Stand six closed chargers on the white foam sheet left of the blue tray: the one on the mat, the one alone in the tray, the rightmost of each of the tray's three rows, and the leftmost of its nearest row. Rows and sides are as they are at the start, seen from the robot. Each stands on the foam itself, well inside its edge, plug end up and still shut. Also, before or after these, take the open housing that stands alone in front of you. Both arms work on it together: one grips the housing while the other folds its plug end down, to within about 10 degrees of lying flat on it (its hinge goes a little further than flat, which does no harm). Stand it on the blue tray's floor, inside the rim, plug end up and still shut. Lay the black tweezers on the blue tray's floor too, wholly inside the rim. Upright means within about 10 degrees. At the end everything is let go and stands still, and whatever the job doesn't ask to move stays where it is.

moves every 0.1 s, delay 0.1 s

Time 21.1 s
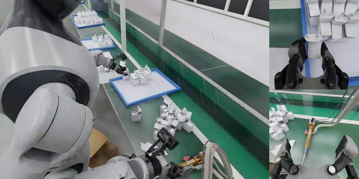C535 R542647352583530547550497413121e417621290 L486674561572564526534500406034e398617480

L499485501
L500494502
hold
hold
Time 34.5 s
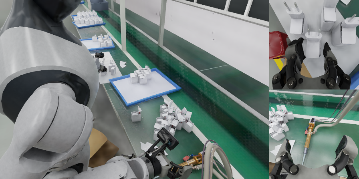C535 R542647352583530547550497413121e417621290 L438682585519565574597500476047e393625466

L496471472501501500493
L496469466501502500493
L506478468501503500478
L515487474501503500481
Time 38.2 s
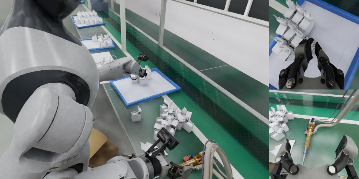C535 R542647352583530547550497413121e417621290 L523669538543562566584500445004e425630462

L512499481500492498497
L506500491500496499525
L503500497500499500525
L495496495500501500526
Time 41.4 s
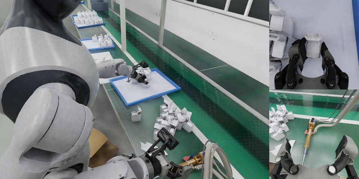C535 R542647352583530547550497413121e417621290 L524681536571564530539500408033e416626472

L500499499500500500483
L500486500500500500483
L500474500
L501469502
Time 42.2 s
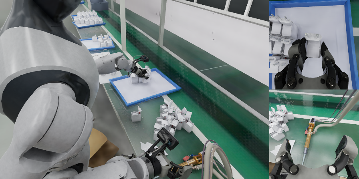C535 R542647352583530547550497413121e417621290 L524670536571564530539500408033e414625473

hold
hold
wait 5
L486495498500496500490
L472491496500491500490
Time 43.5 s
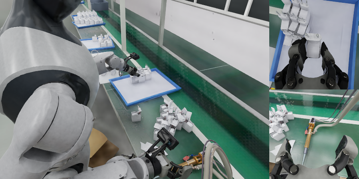C535 R542647352583530547550497413121e417621290 L501663535561564547562499421033e397627463

L435496518500480501490
L438501525500480501490
L444508534500479500490
L449512540500478500490
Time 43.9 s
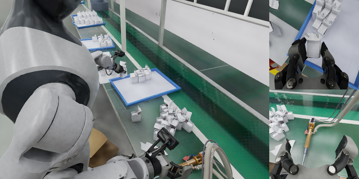C535 R542647352583530547550497413121e417621290 L477662545544564563582499443033e389628457

L461521548500479501490
L474525554500480500490
L487527550499482500490
L494525544500484500490
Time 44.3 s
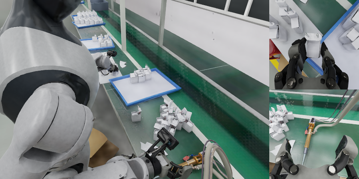C535 R542647352583530547550497413121e417621290 L464671566524564573595500469033e396629459

L502525530500492500490
L504526519
L503523509
L502518503
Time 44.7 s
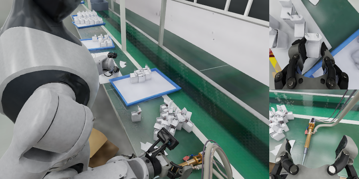C535 R542647352583530547550497413121e417621290 L464680575519564575597500476033e406629464

L502510500499500500515
L502506499499500500515
L502503499500501500513
L501503499
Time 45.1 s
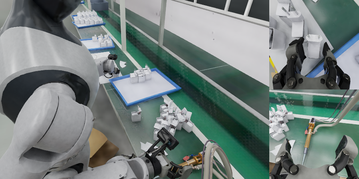C535 R542647352583530547550497413121e417621290 L465682576519564575597500476047e407629465

L501503498
L500503498
L500503498
L501503498
L501502499
L501502499
L501502498
L501502498
L501502499
L501502499
L501502499
L501502499
L501502499
L501501499
hold
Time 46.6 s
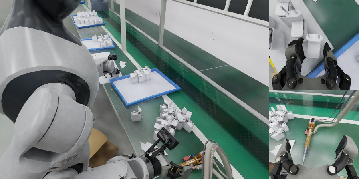C535 R542647352583530547550497413121e417621290 L465683575519564574597500475047e406629464

hold
L499491489
L497481480
L500472475
L504468474
L526468479501504499491
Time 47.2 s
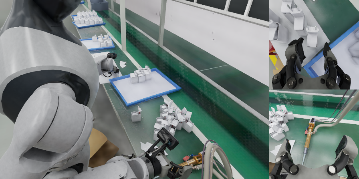C535 R542647352583530547550497413121e417621290 L465673566518565574597500476047e403630461

L544472486501507499491
L556473490502507499482
L560472491502507499487
L563478490501508499485
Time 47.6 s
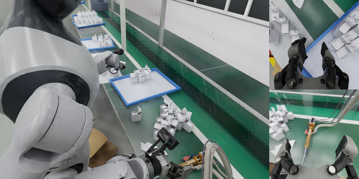C535 R542647352583530547550497413121e417621290 L485663560526564573594499467029e408629463

L562483491501507500491
L563492490501507500495
L565497489501507499500
L562504489501507500500
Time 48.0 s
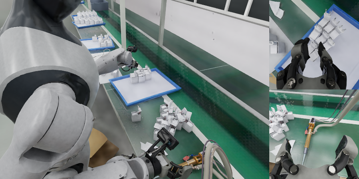C535 R542647352583530547550497413121e417621290 L509659556534562571591499457021e422627467

L559506490501506500500
L544506492500504500500
L531504494500503500500
L515501498
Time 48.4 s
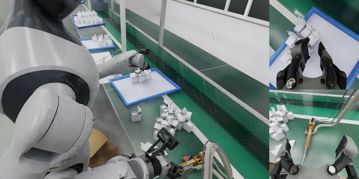C535 R542647352583530547550497413121e417621290 L528662553538562569588500452021e435625468

L505500499
hold
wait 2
L502508506
L505515511500498500500
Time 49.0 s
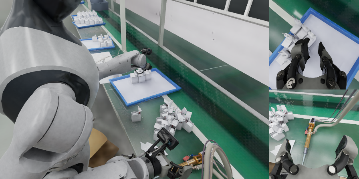C535 R542647352583530547550497413121e417621290 L530662553539561569587500451021e438623468

L506517512
L507513512
L506511512
L505510511
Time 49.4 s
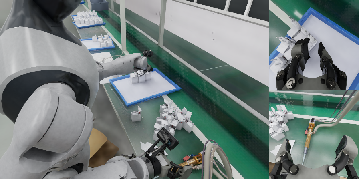C535 R542647352583530547550497413121e417621290 L532668558537561569588500452021e443620469

L503506506500499500493
L501502503500499500493
L501500501500499500481
L500500501500500500485
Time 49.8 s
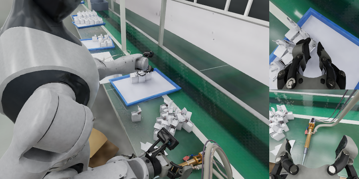C535 R542647352583530547550497413121e417621290 L533670560537561570588500453006e446618469

L503498494500499500494
L504497488500497500500
L509498479500497499500
L511499475500496499500
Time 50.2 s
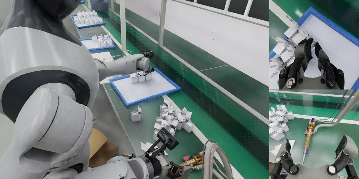C535 R542647352583530547550497413121e417621290 L534669556534561571590500456004e447619467

L512500473500496500496
L513500472500496500496
L513499474500496499496
L513498474500496499496
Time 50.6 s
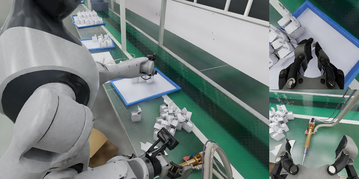C535 R542647352583530547550497413121e417621290 L538670545529562573593500463004e450620462

L510498480500496499496
L509498484501498498496
L504499493501499499524
L501501497500500500524e505501490
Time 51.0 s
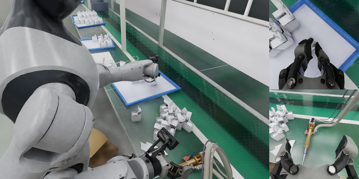C535 R542647352583530547550497413121e417621290 L541669539528561575594499466008e452621457

L495496494500502500526e495508489
L492493487498503500511
L489494493499516501511
L490497500500529501507
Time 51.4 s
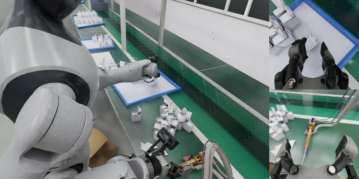C535 R542647352583530547550497413121e417621290 L540667535536562569589499454036e445625457

L481502507500532502510
L480503507499533502507
L482501509500529501508
L483500510500524501505
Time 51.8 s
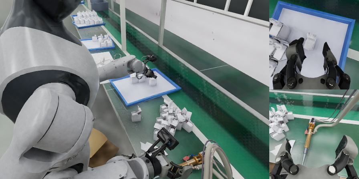C535 R542647352583530547550497413121e417621290 L535668537563564544557499418046e430627465

L490500506500512501500
L493501506
hold
hold
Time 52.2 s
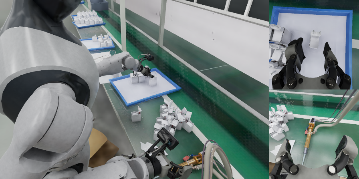C535 R542647352583530547550497413121e417621290 L532668538567564537549500413049e425625471

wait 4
L504508503500506500500
L507517506500512500500
L506523509500508501500
L508523509
L509522504
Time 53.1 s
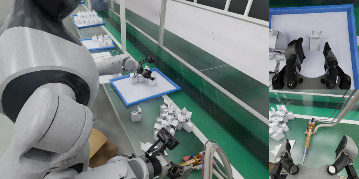C535 R542647352583530547550497413121e417621290 L535676540571564530539501408049e429623473

L508520503
L505512502499500500493
L502504501499500500493
L501500500500500500468
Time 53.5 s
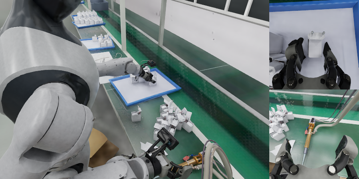C535 R542647352583530547550497413121e417621290 L537681541571564530539500408044e433621474

L500500500500500500472
L500499500500500500482
L500498500500500500483
L500486500500500500483
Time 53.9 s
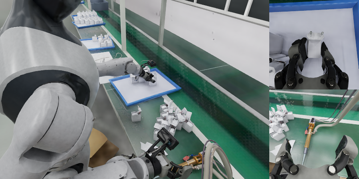C535 R542647352583530547550497413121e417621290 L537681541571564530539500408033e433621474

L500474500
L501468503
L501472503
L500485502
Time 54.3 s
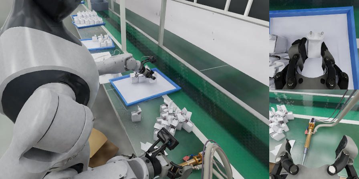C535 R542647352583530547550497413121e417621290 L538673541570565529538500408033e431622474

L500494502
L499499501
L499499502
L499499502
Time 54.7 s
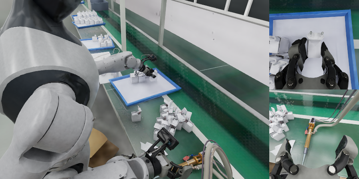C535 R542647352583530547550497413121e417621290 L537670541571564530539500408033e430622474

L499499502
L499499501
L500499501
L500498501
L500498501
L500498501
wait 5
L487496497500496500490
L473493495500493500490
L455491490500490500490
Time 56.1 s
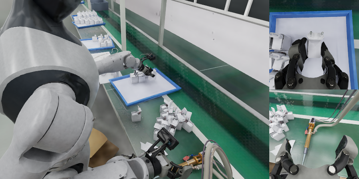C535 R542647352583530547550497413121e417621290 L532668541569564534544500410033e424624472

L444489487500487500490
L438489487500486500490
L436490489500486500490
L434493495500485500490
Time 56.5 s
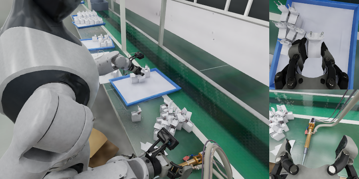C535 R542647352583530547550497413121e417621290 L509663537561564547561500421033e406629463

L433495499500485500490
L433498505500485501490
L433500509500484501490
L434503514500484501490
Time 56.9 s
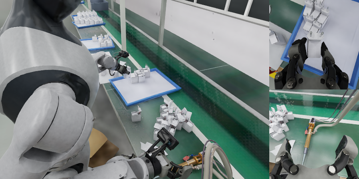C535 R542647352583530547550497413121e417621290 L482661539549564559577500436033e391630452

L434505517500484500490
L437509524500483500490
L440513528500482500490
L450520537499483500490
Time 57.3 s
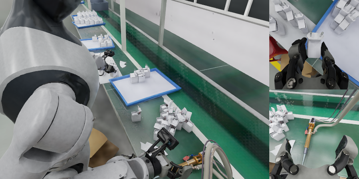C535 R542647352583530547550497413121e417621290 L458664549535564569590500455033e386629447

L458527544499484501490
L472526544500486500490
L481525539500488500490
L492526528499494500490
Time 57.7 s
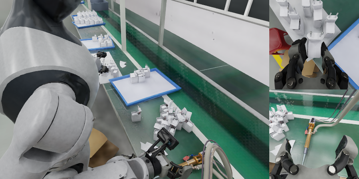C535 R542647352583530547550497413121e417621290 L445674566520564574597500474033e391630451

L498526520
L500522510
L501518503
L501511499500500500515
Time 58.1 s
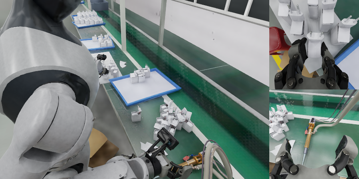C535 R542647352583530547550497413121e417621290 L445682571519564574597500475033e395631455

L501506499500500500515
L501503499500500500513
L501503499
L501503498
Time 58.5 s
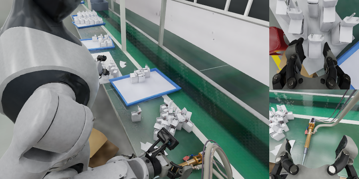C535 R542647352583530547550497413121e417621290 L445683571519564575597500476047e396631455

L501503498
L501503498
L501502499
L501502499
hold
L500502499
L500502499
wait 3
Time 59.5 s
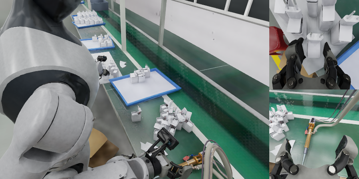C535 R542647352583530547550497413121e417621290 L445683571519564574597500476047e395631453

hold
L497489490
L495478480
L497472471500505500500
L501472465500509500500
L511483461500519498506
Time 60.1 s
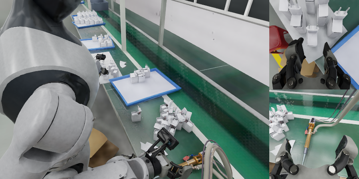C535 R542647352583530547550497413121e417621290 L445674560523565572595499470047e388630448

L521492460500529497506
L520499459500531497506
L521498460501532497500
R494502512499494502491 L521499461500532497500
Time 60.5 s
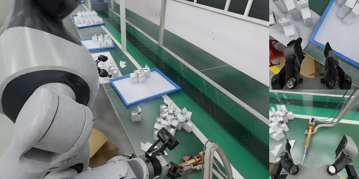C535 R542647352583530547550497413121e418621289 L455672542557562554572494431054e377625444

R488503525498487504491 L522500460500532497500
R484502536497481504481 L522501460500531498505
R483502541496479504485 L523502460500531498505
R482502543496478505478 L524501460500532497506
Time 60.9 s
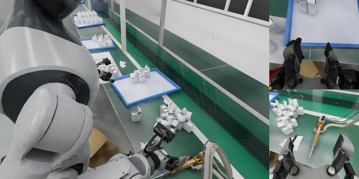C535 R537649363571536561566498425105e423622287 L464672527576559526538492408057e371620448

R482502543497478505485 L523501460499532497500
R483503542496479504478 L524501461500532498505
R483504541496479504485 L525500461500532497500e508483545
R483502542497478505478 L526499460500533497500e510473557
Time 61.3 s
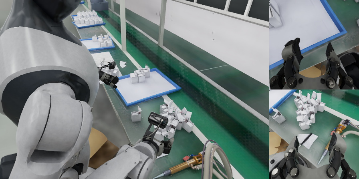C535 R528651383542546578588502452075e439629285 L475671508583553483486491401063e373614464

R484503542496478505485 L523502459500534498500
R484502542496478504478 L523503458500534498505
R484502542497478504485 L521504459501533499505
R484503542497479505478 L521502460501533499506
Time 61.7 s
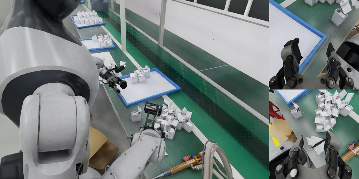C535 R519653399511553584598509482048e458634291 L485671490568550447442493419068e385603486

R484503543497479505485 L523500460501534498500e564478539
R483502544497478505478 L524500461501535497500e572485529
R484502544497478505485 L526499459501537496500e579492518
R484501543497479505480 L527498460501536496500e580498507
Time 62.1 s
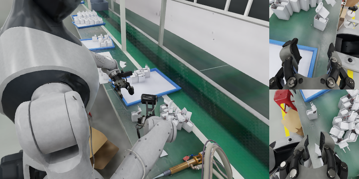C535 R512656416480556580598517512022e476636304 L492672474542547422413495451071e408597496

R484501543497479505487 L528496463502534497500e579500497
R487501535497483503485e540486534 L522497477502522497505
R491500527498488502492e535484523 L514499487501513498505
R497501512499494501500 L505501495501506500500
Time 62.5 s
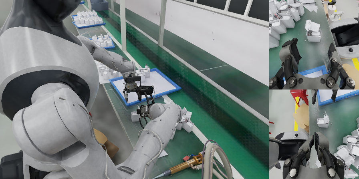C535 R506656429458557571591524534000e490633317 L500671463514546412401500484074e429597496

R501501504 L503499498
hold
hold
hold
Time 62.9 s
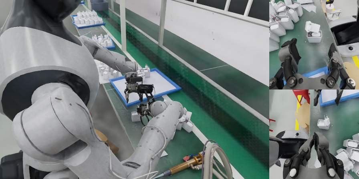C535 R506657430457557570590524535000e493631319 L501671463513547413401500486075e433598494

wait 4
L501510494
L502520489
L503527484
Re509494494 L504529483
Re511493493 L503525483e516509488
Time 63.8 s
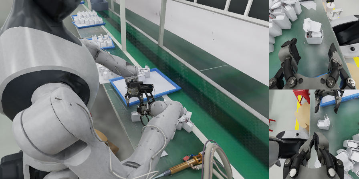C535 R505656431457556571590525536000e494631318 L502680457513547413401500486075e436602491

R502502497 L502521484e514506491
R502501498 L501517488
L502514487
L501508492500500500493
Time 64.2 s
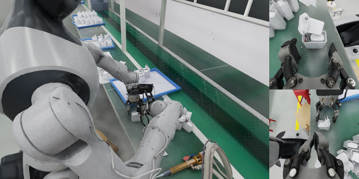C535 R506656431457557570590524536000e496630317 L503687451512547413401500486075e439605488

L501503497500500500493
R498506505e504497501 L502500501500500500467
R495511512e503498506 L502500500500500500471
R494516514 L501500500500500500482
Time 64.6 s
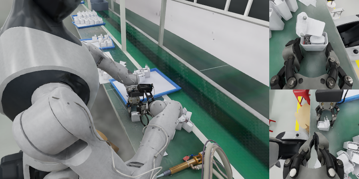C535 R505658433457557570590524535000e496629319 L503688450512547412401499486058e440605487

R493514517 L500499500500500500483e503493504
R493512516 L500489500500500500483e499487510
R493510515500500500500 L499482502501501500483
R496506509 L501485501
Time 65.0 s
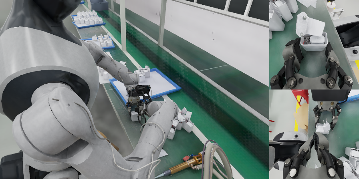C535 R503664439458557570591524535000e496630322 L502685450512547413401499486058e440603489

R498502504e503498501 L502494500
R500500500e504498498 L502498500
L502499500
hold
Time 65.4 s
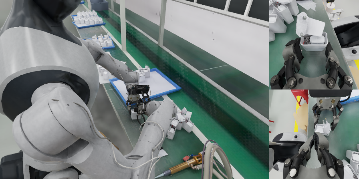C535 R502664440458557570590524535000e496630324 L502683450512547412401499486058e439601491

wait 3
R496506505
R492512510
R491514511
R492513509
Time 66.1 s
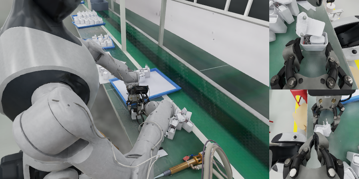C535 R501667442458558570591524535000e495630326 L503683450512547412401499486058e439601491

R495512508
R495512508
R495513508e503497506
R495512508e505496505
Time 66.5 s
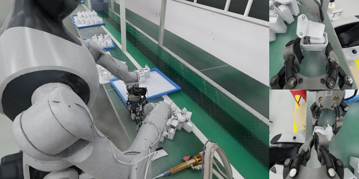C535 R499672445458557570591524535000e495630328 L503683450512547412401499486058e439601491

R498508504
R500503502
L500498499
L500498499
